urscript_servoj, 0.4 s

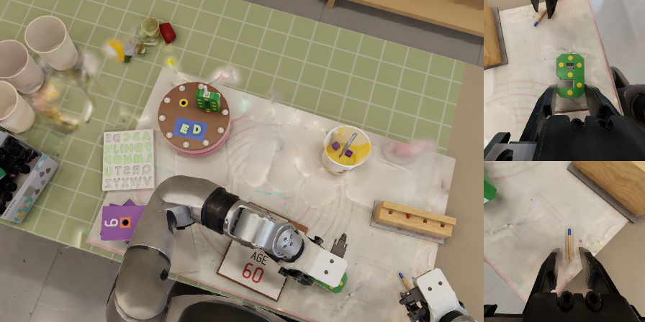R joints 33 -76 -15 -10 38 19 45, 169 -287 12, 35 36 -87, 71 -70 -1, 30. L joints -70 17 -62 -21 -57 73 -11, 150 -109 38, -13 -56 -82, -97 23 0, 40. Camera 78 9 924, 24 8 -97, 31 -95 0
servoj([0.5836, -1.3321, -0.2629, -0.1801, 0.6620, 0.3282, 0.7769]) # right
rq_move(162) # right
servoj([-1.2164, 0.2960, -1.0877, -0.3729, -0.9909, 1.2762, -0.1898]) # left
rq_move(130) # left

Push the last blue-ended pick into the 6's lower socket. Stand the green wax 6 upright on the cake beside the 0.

servoj([0.5658, -1.3336, -0.2503, -0.1768, 0.6619, 0.3278, 0.7754]) # right
rq_move(158) # right
rq_move(255) # left
